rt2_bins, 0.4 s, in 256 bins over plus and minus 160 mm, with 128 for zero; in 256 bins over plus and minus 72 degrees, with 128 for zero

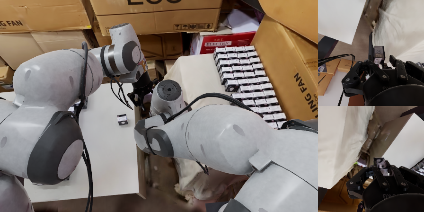R 417 -48 288, 16 8 -98, -48 88 -1, 32. L 467 -19 320, -45 -24 -86, 48 -88 0, 59. Camera 71 -22 1136, 43 -4 -90, -8 -100 0

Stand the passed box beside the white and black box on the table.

0 128 128 128 128 128 128 254 117 122 106 128 128 128 93
